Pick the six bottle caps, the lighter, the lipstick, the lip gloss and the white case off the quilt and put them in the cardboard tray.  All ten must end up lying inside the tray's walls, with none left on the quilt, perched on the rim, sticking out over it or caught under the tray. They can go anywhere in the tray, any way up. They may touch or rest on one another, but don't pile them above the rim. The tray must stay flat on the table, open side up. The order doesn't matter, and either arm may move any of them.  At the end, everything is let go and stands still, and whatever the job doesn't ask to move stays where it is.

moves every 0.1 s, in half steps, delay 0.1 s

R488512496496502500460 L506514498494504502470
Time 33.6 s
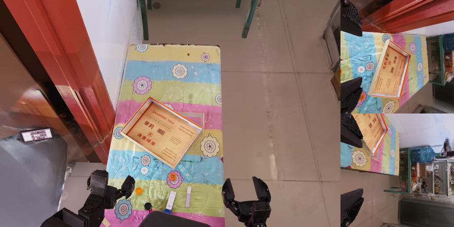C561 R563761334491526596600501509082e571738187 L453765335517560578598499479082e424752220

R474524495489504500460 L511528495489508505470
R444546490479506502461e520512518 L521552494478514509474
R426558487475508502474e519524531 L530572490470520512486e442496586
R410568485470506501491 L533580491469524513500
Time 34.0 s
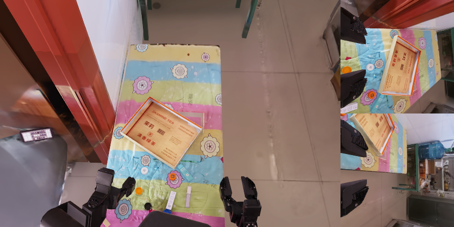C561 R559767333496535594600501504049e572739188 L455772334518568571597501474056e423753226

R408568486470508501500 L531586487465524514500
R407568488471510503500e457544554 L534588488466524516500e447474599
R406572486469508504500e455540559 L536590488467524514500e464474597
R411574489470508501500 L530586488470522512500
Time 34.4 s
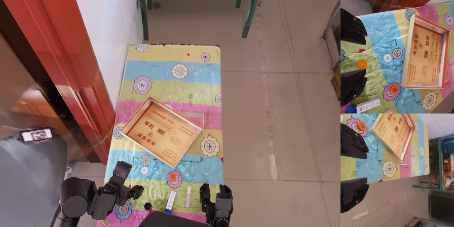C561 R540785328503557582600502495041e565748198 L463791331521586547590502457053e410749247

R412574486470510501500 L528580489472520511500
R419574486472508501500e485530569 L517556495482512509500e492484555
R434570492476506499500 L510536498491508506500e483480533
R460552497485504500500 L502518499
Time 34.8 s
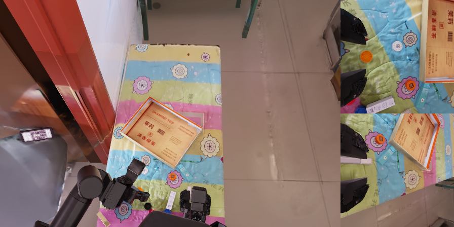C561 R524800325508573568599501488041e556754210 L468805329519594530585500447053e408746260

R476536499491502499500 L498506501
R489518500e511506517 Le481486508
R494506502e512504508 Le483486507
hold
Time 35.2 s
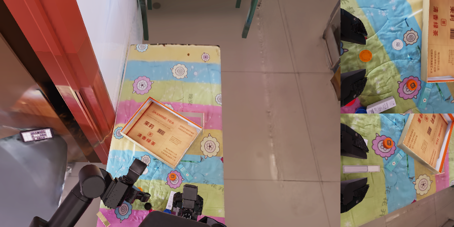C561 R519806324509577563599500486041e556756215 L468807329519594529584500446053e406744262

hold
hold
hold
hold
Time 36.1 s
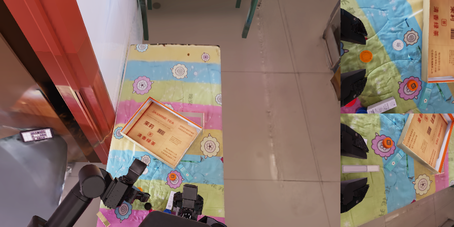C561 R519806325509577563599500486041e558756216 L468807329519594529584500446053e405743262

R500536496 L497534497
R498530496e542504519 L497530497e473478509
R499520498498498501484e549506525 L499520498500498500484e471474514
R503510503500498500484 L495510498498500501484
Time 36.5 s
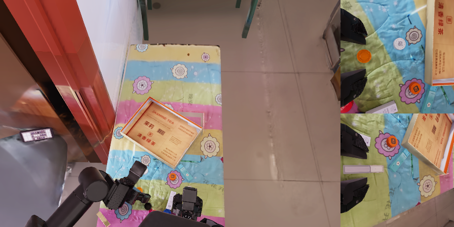C561 R519812324508577563599500487039e563757218 L468813329519594529585500447052e402742262

R499502503501500502462 L501504497498502501460
R497502499500500500470e526502517 L500502500500500500460
R499484503500498500481e533502528 L501488508500500500467e490486517
R500466511499496498483 L500472517500500500471e490480528
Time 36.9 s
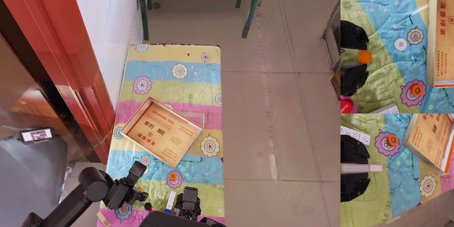C561 R519813324508577563599500487017e568757222 L467813329519594528584499447029e401740264

R494450550502484499483 L500460565503500501471
R493444585503472501483e531506598 L505460602502500499471
R503446613504468500490e543500627 L511458627
R506456621504468498490 L507460633e538456603
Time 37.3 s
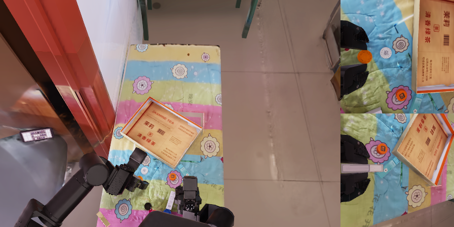C561 R517805334498578563600501502017e573758235 L468807342519594528585499447029e404736275

R503464620504466498490 L507464635e538442603
R503466620503466497490 L504468637
R503472618501466497490 L506476636
R498472617502464499490e539434627 L505482634
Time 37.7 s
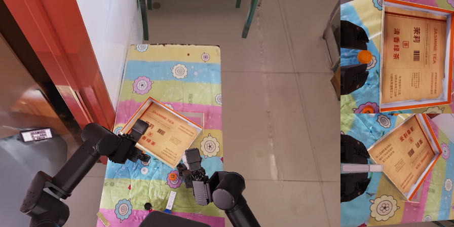C561 R516798358481577561596501528017e579752260 L469802369520594528585498447029e413726294

R502480616501464497490e536424619 L503508609
R503482618501464497490 L502532585
R501494614501464497490 L499552539
R503506613500466496490 L498552516
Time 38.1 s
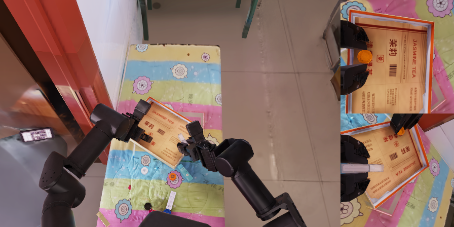C561 R514794381464576554585502553017e584738283 L470805389520594529585499447029e425718306

R505542587500474496490 L500540500
R502566564501482497490 L500526496
R503582524497490497490 L504510498
R506570509 L502504499
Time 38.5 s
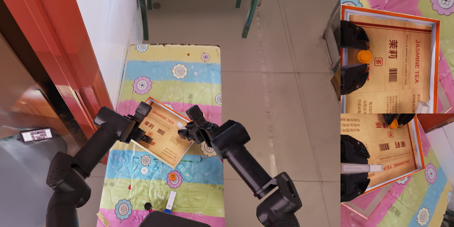C561 R514803397456576548574500567017e578728296 L469811390519594529585500447029e428719307

R502546499 L504502498
R498528496
R495512498
R495504498
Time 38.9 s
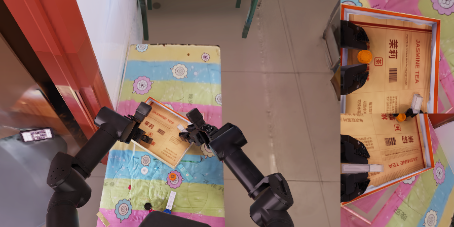C561 R515811398457577547574500568017e574728297 L470811390519594529585500447029e429719307

R495502498
R494500496
R494500496
R495500498
hold
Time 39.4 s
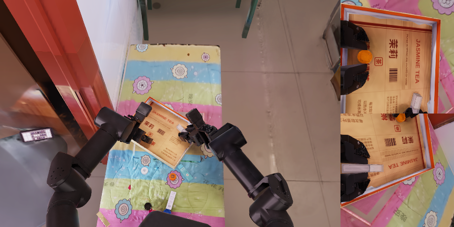C561 R515811398457577547573500568017e574728297 L470812390519594529585500447029e429719307

hold
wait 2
R497498499500500500514 L500498500500500500515
R497498499500500500514 L500498500500500500515
R498478494500500500512 L498482496500502500513
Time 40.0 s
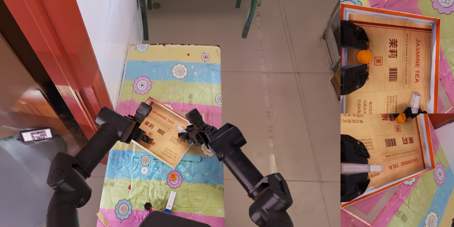C561 R514811397456577547573500568021e574728297 L470812390519594529584500447034e428719307

R499462487500500500506 L494466491500506500506
R484442450501492497524 L483444470500518500500
R470438411498486496523 L475434450500530500500
R453452385497482497518 L467446434501540502500
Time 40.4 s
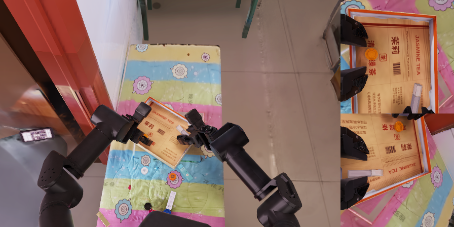C561 R513803390457578545572500570040e581729294 L469804385522594526579499438043e421717305

R453466379498482496507 L464460426501544502500
R454484372498480494500 L461472421501544502500
R456492371498480494500 L459476421503544501500
R456500371496482495500 L461484419501546502500
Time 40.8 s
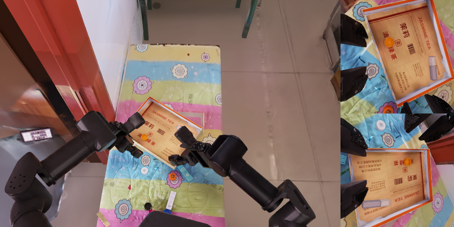C561 R504798365454581537562499578052e589732288 L463796369530594519556499417043e403709298

R458506370496482495500 L459488420501546502500
R459508372498482494500 L461490419501544502500
R459512372496482495500e490534465 L461492419501544502500
R456518371496482495500 L462496418501546502500
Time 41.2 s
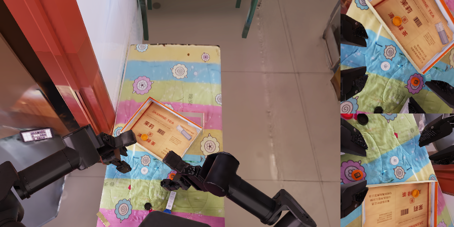C561 R496799340453583530552499585052e589738281 L456793352534594508525499403043e389702288

R456520371496482495500 L461498419501544502500
R458524377496482495500 L461502419501544502500
R462526386496484495500 L462504418500544500500
R474526420497490497500e493508492 L462506418500544500500
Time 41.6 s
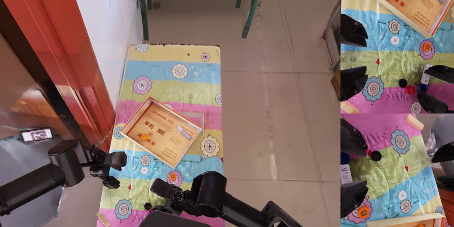C561 R487803315454586522542499591052e586744275 L449793336534594497491500400043e381698277

R483522448497492499500e502496506 L461508419500544500500
R502514488 L462514416500544500500
R503506497 L462518416498544501500
R503502503 L464522417498544501500
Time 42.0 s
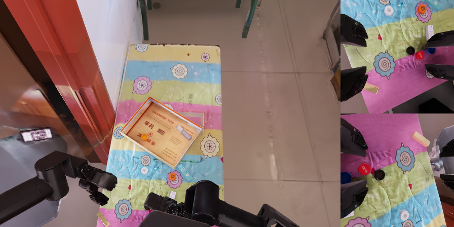C561 R484806306453586519538500593052e585745274 L442795319532594486459500409043e376695267

Re507486517 L463526420500542500500
Re509482522 L465536426498538501500
R505502507 L469544435499532503500
L482540460498520501500
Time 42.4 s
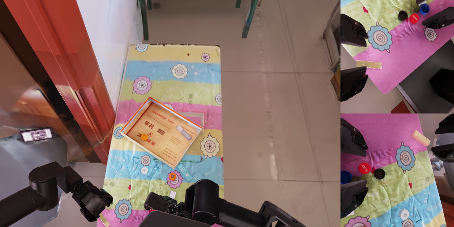C561 R484807306453586519538500593052e586743276 L436799305527594478436500424043e374694262

L489534479498508501500
L496518495
Re503488514 L498506496
Re503490514
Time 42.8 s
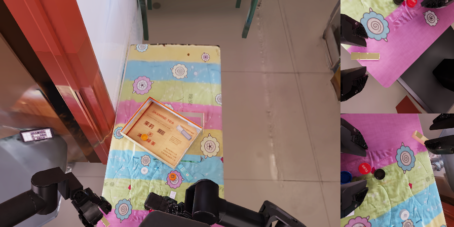C561 R484807306453586519538500593052e587743276 L434806299524594475429499430043e375696262

hold
hold
hold
R499516498 L501516502500502500500
R499530498 L503532501
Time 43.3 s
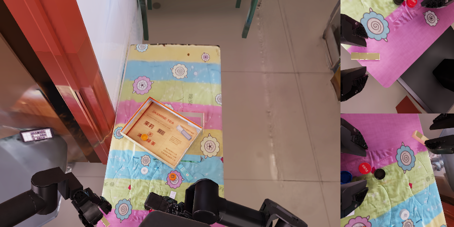C561 R484807306453586519538500593052e587742277 L434806300524594475429500430043e375696262

R500534496 L503534497
R500530496 L500528496
R500520496497502499486 L499518498500502500481
R500512496497502499486 L499510498500502500481
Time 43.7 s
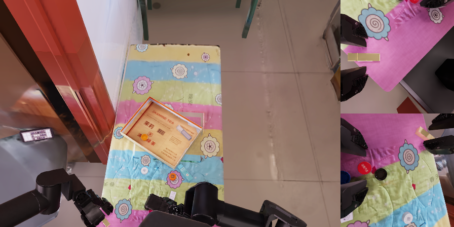C561 R484813306454586519538500592051e587742277 L434812300523594475428500431041e376699265

R497506499500500500460 L500506500500500500461
R497502499500500500460 L500504500500500500470
R499482503500500500467 L505490507500496500482
R501464508500500500472 L508476514500490500483
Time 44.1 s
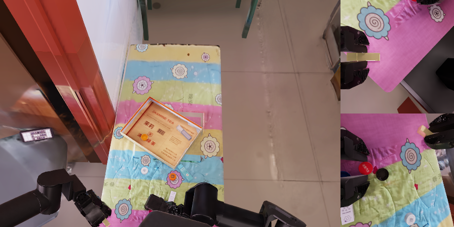C561 R485814306454587519539500592029e587742277 L434813300523594475428499431017e376699266

R510444550501502502472 L525466541502474499483
R519432585501506502472 L538466567502462499483
R533442618504508500490 L549468577501458497490
R537460623503508501490e517444552 L550472581501456497490
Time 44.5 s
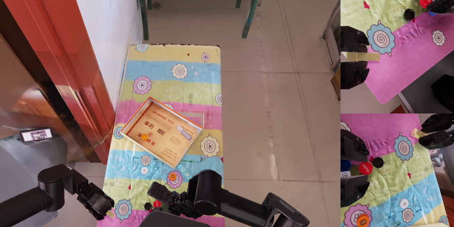C561 R488804317454587519540501592029e588738282 L439808308528594480444499417017e377699267

R540476626502510499490e513444549 L550474581502456499490
R541486628502510499490 L552474580502456499490
R540496626502510499490 L554474580502456499490
R542502625501510497490 L551474578502456499490
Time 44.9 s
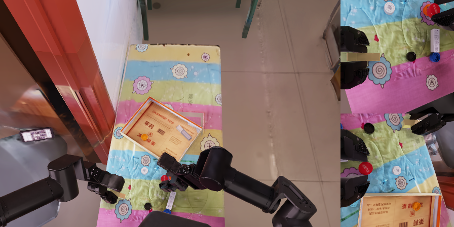C561 R495799341455586522546501589029e589728291 L449804324533594491474499403017e380701274

R538512620499510498490 L551474578502456499490
R536518621500510500490 L552476580499454498490e536530546
R538532610500508500490 L551476583499454498490e543536547
R535542598501508497490 L551480578501454497490
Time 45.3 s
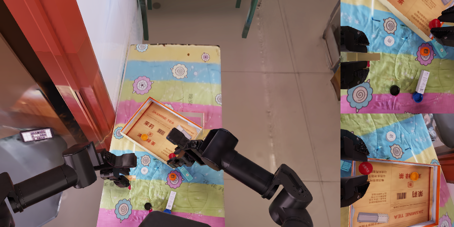C561 R502802366456586525551501586029e585722297 L458800341533594502508500400017e387705283

R525546566501506497490e457506511 L552480576501456497490
R513542538 L552480576499454498490
R503532512 L551482578499454498490
R502520504 L553484578499454498490
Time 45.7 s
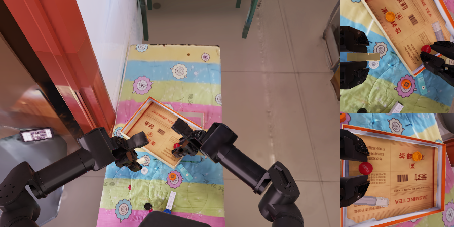C561 R507809378458587527553499585029e579722300 L466797355531594513536501407017e397712292

R498510501 L553490578499454498490
R496504500 L556492574500454496490
R496500500 L554502573498454496490
R495500498 L555512571498454494490
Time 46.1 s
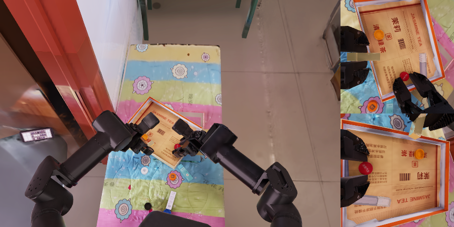C561 R507812378458587527554500584029e577723300 L477796373523594525568502427017e417721301

R496500500 L544538555498464496490
R496498500 L534560540498472496490e562502516
L515566520497484499490e532496509
L505554507
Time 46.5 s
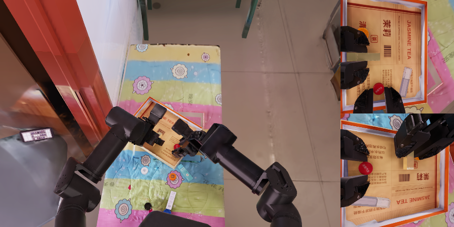C561 R507812378458587527553500585029e577723300 L484804384519594529584500445017e434725305

L501534502
L500522500
L500510500
hold
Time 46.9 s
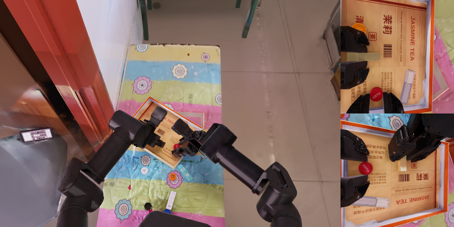C561 R507812378458587527553500585029e577723300 L485811385518594529584500446017e436725305

hold
hold
R500500500500500500515 L500498500500500500514
R500498500500500500515 L500496500500500500514
R502482495500502500514 L499478492502498499512
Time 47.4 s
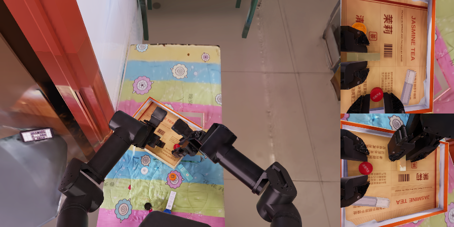C561 R507812378458587527553500585033e578723300 L485811384518594529584500446021e436726304

R503464492501504502507 L497462482502498499506
R512450467505512507500 L495456439503492497516
R518444439508520510500 L490456401507486495515
R521470409509526511500 L499476371505486491511e444588395
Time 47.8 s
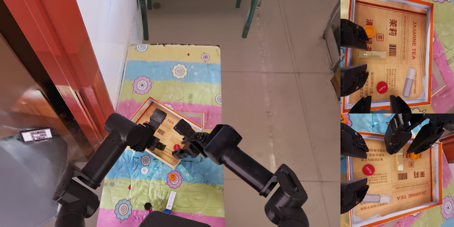C561 R509804374458585532560499580043e585724295 L484803377516593533586503450036e431731298

R518488400510528515500 L508490365507484491500e451576386
R520514401508526514500 L520502364506486493500
R518522413507524512500 L533508364506486493500
R508524441504514509500e521538424 L545512367506486493500
